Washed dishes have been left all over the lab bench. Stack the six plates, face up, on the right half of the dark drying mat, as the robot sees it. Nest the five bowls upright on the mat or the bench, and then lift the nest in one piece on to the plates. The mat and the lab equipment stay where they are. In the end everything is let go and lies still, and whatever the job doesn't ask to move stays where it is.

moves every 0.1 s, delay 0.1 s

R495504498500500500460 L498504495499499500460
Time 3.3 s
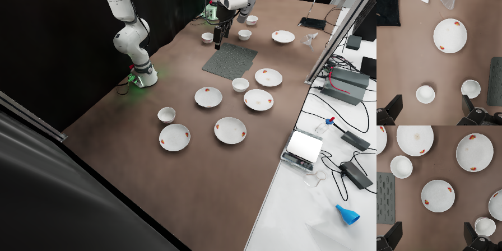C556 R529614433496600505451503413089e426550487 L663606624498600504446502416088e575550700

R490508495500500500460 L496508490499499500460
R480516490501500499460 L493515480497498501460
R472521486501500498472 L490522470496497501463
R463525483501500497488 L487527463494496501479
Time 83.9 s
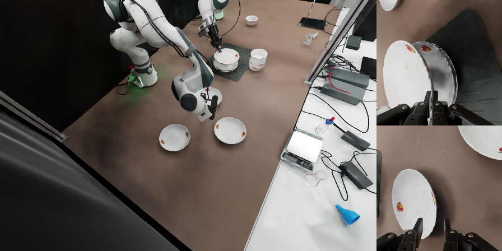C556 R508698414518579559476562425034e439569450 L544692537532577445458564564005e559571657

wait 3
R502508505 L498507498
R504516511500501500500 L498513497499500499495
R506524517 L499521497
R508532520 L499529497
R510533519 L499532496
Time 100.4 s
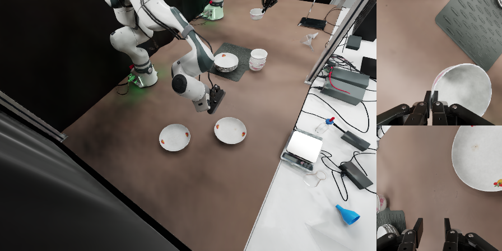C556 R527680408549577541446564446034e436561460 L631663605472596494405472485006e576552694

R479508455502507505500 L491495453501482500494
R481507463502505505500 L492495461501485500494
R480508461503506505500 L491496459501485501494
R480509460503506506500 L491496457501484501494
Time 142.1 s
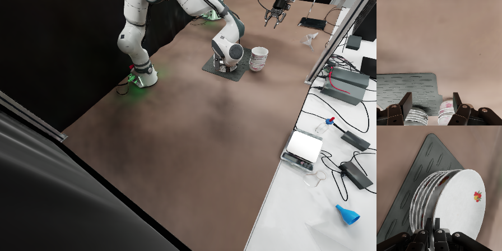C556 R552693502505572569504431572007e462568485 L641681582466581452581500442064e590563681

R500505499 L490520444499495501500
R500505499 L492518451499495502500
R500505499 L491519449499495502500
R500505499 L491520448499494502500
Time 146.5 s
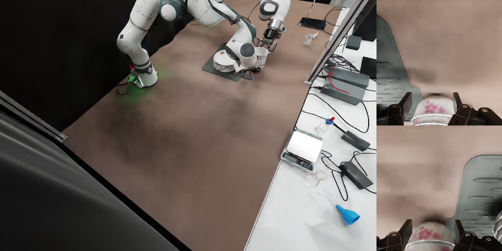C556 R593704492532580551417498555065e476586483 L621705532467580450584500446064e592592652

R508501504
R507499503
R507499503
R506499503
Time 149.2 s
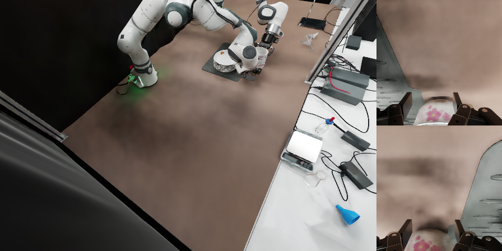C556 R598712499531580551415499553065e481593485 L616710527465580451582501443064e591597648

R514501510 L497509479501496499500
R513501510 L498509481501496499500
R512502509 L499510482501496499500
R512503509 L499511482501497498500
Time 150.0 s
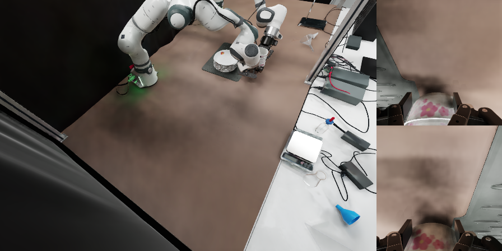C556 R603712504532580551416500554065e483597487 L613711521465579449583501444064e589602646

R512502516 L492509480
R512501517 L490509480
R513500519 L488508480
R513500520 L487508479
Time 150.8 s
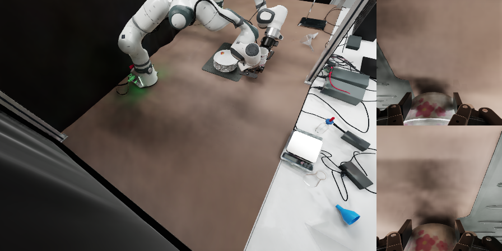C556 R604713504533580550416500555066e484598489 L614711519467580450583500444065e588604644

R511499521 L485508481
R511499521 L485508481
R511499521 L485508481
R511499521 L485508481
R511494522 L485502481
R511488522 L484496480
R512478522 L484486480
R512469523 L484477480
R512456523 L483464480
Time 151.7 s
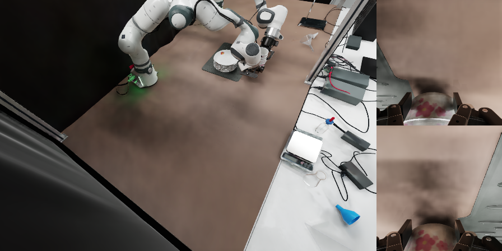C556 R604713504532581549416500555066e484597489 L614711518467581451583500444065e588604644

R511444524 L482452480
R508435526 L479444482
R504431527503500500500 L475440483
R496429530503500501500 L467438485
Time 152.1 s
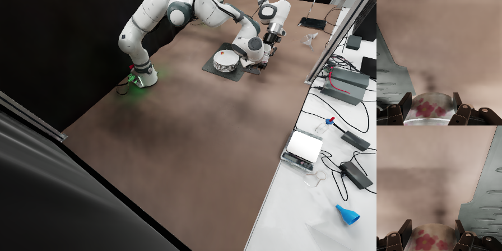C556 R606704503533581548416502555066e482594489 L616702517468581451583499444065e587600645

R488428532503500501500 L459438488
R476431535503499501500 L447441491
R467433537504499501500 L439444493
R459443539504500501500 L430454495
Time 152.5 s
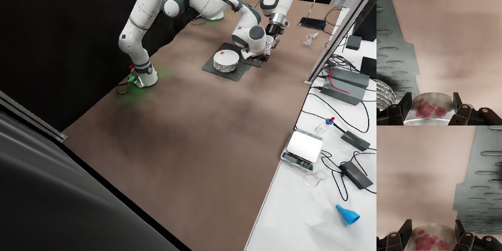C556 R604689502533581548416502555066e476584490 L613687517468581450583499444065e585592648

R454450540503500501500 L425462496
R462461539503500501500 L433472495
R462467539503500499500 L433479495
R461471539503500498500 L432484494
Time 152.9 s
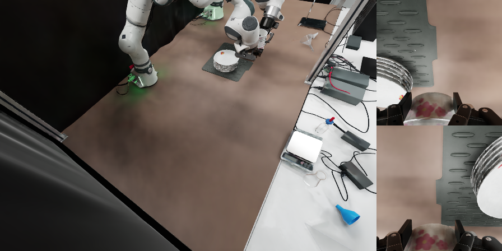C556 R591680504531582548416499555066e467572491 L601678519467581452583501444065e579583652

R469474538503500498500 L440487493
R466475538504500497500 L436488493497498500500
R464475538504500497500 L434488493497498500500
R470475537504500496500 L440488491497498500500
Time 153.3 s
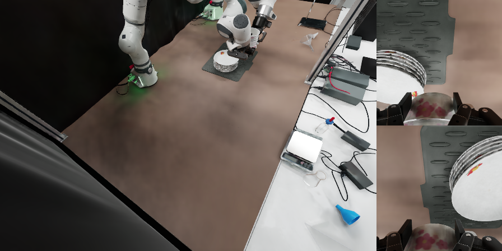C556 R580680506530583548417499555066e459565492 L590677521467582453583501444065e575578654

R466476537504499496500 L437488492497498501500
R464476537504499496500 L434488492496498501500
R471476536504499496500 L441488491496498502500
R468478536503499496500 L437491491496498502500
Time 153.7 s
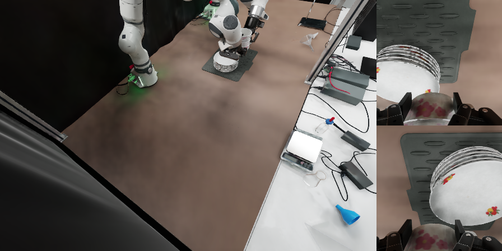C556 R568680508530582548417498555066e452560493 L578678523467582453583501444065e570575656

R468480536503499496500 L438493491496498502500
R476479535503499496500 L445492489496497501500
R479482534503499496500 L448495489496497501500
R484484533503499496500 L453496488496497502500
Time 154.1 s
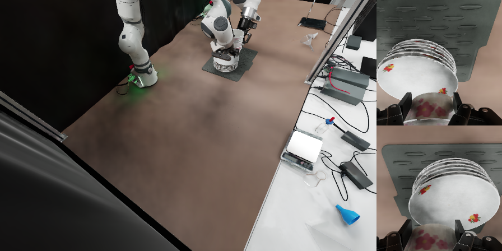C556 R558682510530583548417498556066e446557494 L568680525467582453583501444065e567573656

R488485533504499496500 L457496487496497502500
R494486531504499496500 L464497486496497502500
R500486529504499496500 L469497484496497502500
R504485528503499496500 L474496482496497502500
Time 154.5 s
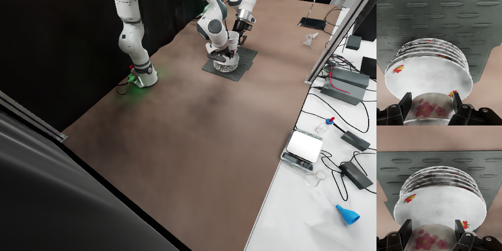C556 R551686512530582548417498556066e444556495 L561683527467583454583501444065e565573656

R506486526503499496500 L476496481495498502500
R508485525503499496500 L478495479495498502500
R509487524503499497500 L479497479495498501500
R510489524503499497500 L480498478495498501500
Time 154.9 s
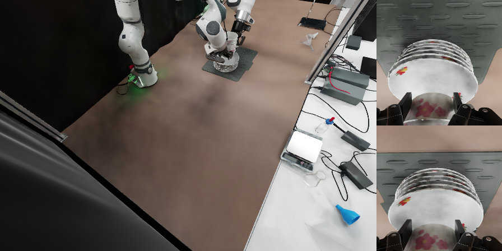C556 R550687513531582549417498555066e444556495 L560685527467583454583502444065e565573656

R511490524502499497500 L481499478495498501500
R511489524503499497500 L481499478495498501500
R512488524503499497500 L482497478495498501500
R512486524503499497500 L482495478495498501500
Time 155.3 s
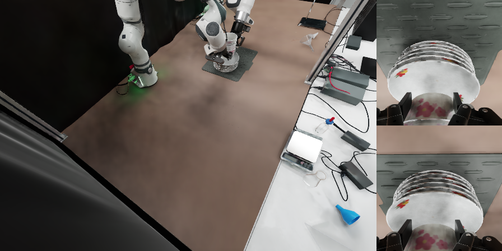C556 R549689513531582548417498555066e445556495 L559686528467583454583502444065e565573656

R513484524503499497500 L483493478495498501500
R513483523503499497500 L483493478495498501500
R513483523503499497500 L483492478495498501500
R513483524503499497500 L483492478495498501500
R513483524503499497500 L483492478495498501500
R513488524503499497500 L483497478495498501500
R513493524503499497500 L483502478495498501500
R512497524503499497500 L482507478495498501500
R512500524503499497500 L482510478495498501500
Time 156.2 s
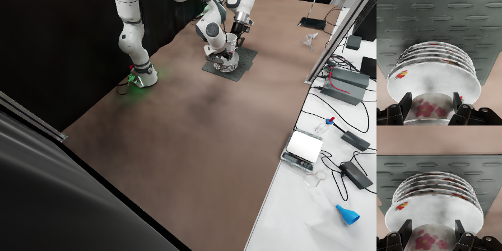C556 R549690513531582548417499555066e446556495 L559687528468583454583501444065e565574655

R513499524503499497500 L483509478495498501500
R514496523503499497500 L484507477495498502500
R515493523503499497500 L485504477495498502500
R516491522503499497500 L487501476495498502500
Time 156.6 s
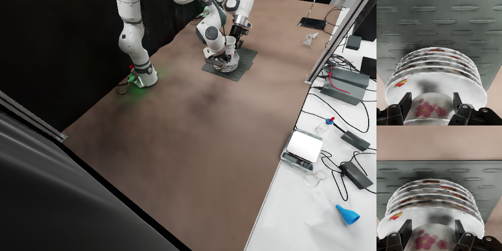C556 R548694513530582548417499555066e448558495 L558692528468583454583502444065e565576654

R517490522503499496500 L488500476495498501500
R518490522503500496500 L488500476495498501500
R518489522504500496500 L488500475495499501500
R517489521504499497500 L488500475495498502500
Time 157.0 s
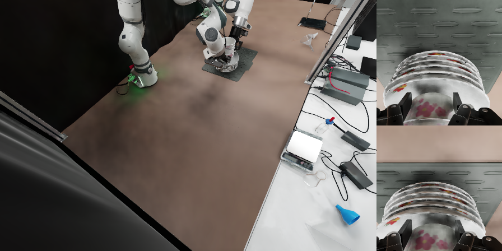C556 R548696513531582548417499555066e449558495 L558694528468583454583501444065e565576653

R515489519503499497500 L488498477495498502500
R513489517503499497500 L489498479495498502500
R509489511503499497523 L493498485495499502523
R505489505503499497523 L497498492495499501523
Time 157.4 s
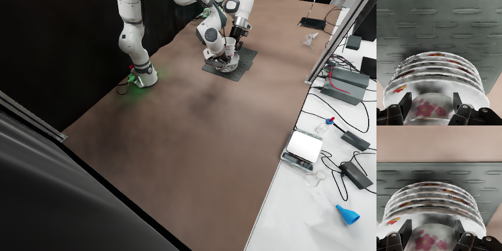C556 R548696513531582548417499555066e450558495 L558694528468582454583502445065e565577653

R501489499503499498522 L501498497496499501523
R494492491503499499510 L507500505497498500510
R490491488 L510498509
R488488488 L510495511
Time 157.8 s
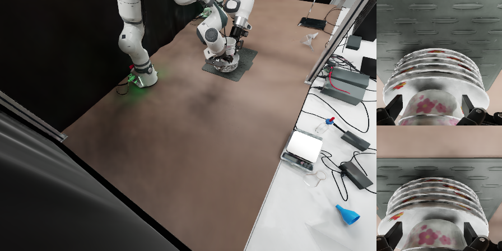C556 R550695513532581549417500555089e449558494 L558694528466581451583502445088e567576653

R485481487 L509487514
R482476486 L509480517
R477469482 L510472523
R472465479 L512467528
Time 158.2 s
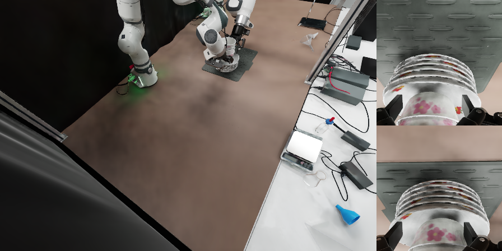C556 R550692509534579551417500556089e447557493 L562692530467580451584501446088e568574656

R468458475 L513460533
R466454473 L514456536
R466453475 L513456536
R467456477 L512458534
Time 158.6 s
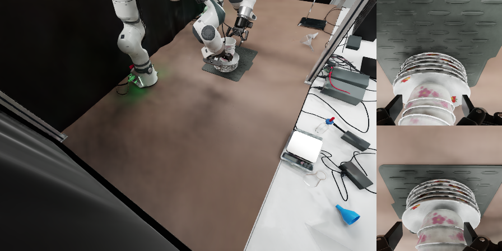C556 R546681502534579551417500555089e438553492 L567681536468580449584500446088e568567663

R469462482 L510465530
R472469485498499503500 L508470526
R476481491498499503500 L505482520
R480490495498499503500 L502491514
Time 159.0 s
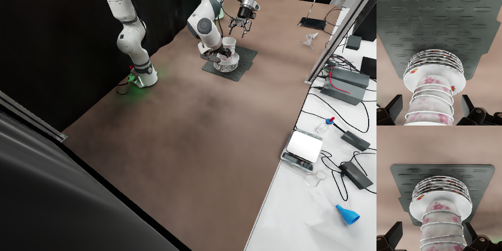C556 R542670496535578552417501555089e428550492 L570670543467579448584500446088e567560672

R483497498498499503500 L501498510
R484501498498499504500 L501501507
R486501498498499504500 L501501505
R488499498 L501501504
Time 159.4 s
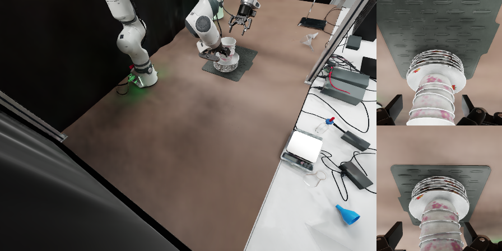C556 R540669495534579551416500555089e425549493 L570669545467579449584500446088e567558675

R492497499 L501500504
R495497501 L501499503
R498498501 L500498502
L499498501
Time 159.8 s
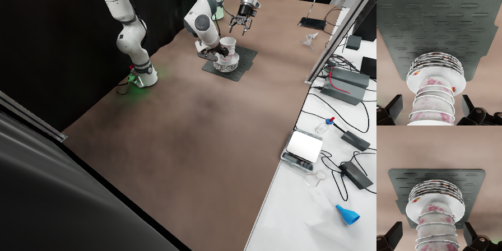C556 R537668495532580551416499554089e423549493 L571669545467580450584500446088e567558675

L498499501
R502502500
R502502499
R502502499
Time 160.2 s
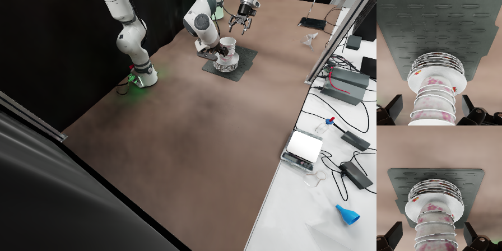C556 R537668495532580550416499554089e422549493 L570669546467580450584500446088e567558675

R502502499
R502502499
R502502500
R502502500
R502502500
R502502500
R502502500
R502501500
R502501500
R502500500
R503500499
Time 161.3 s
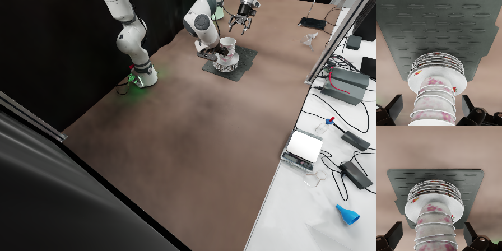C556 R536669495532580550416499554089e422549493 L570669546467580450584500446088e567558675

R503499499
R503499499
R502499500
hold
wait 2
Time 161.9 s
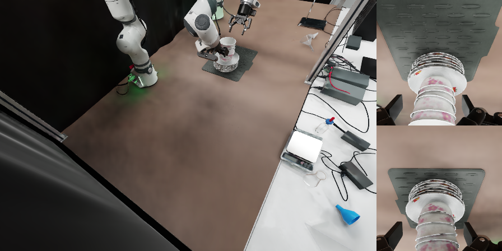C556 R537668495532580550416499554089e423549493 L570669546467580450584500446088e567558675

hold
hold
hold
hold
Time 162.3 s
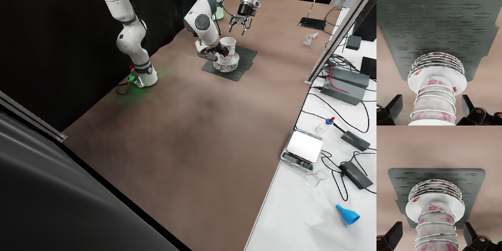C556 R537668495532580550416499554089e423549493 L570669546467580450584500446088e567558675

hold
hold
hold
hold
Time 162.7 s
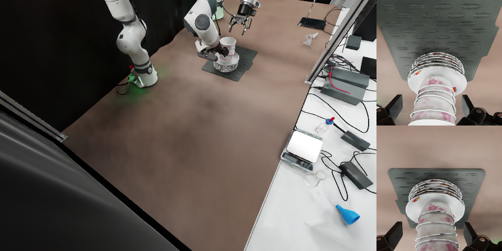C556 R537668495532580550416499554089e423549493 L570669546467580450584500446088e567558675

hold
hold
hold
hold
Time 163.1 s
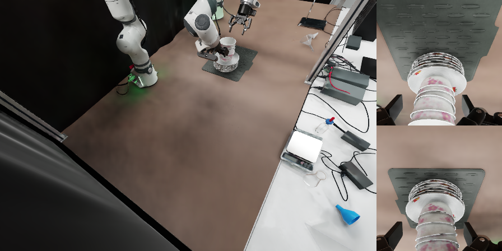C556 R537668495532580550416499554089e423549493 L570669546467580450584500446088e567558675

done
